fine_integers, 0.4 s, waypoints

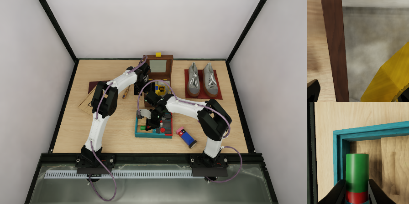R 174 25 80, -26 46 -85, 95 -5 -31, 25. L 426 29 44, 9 -31 -95, 0 -95 31, 89. Camera -179 -1 961, 50 -1 -86, 0 -100 1
17381,2463,8013,-19531,-17138,-1536,2536,42646,2891,4394,28204,223,1227,8870

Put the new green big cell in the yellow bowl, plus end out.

20779,1272,17155,-21496,-12954,-387,0,42643,2880,4378,28202,225,1227,8896
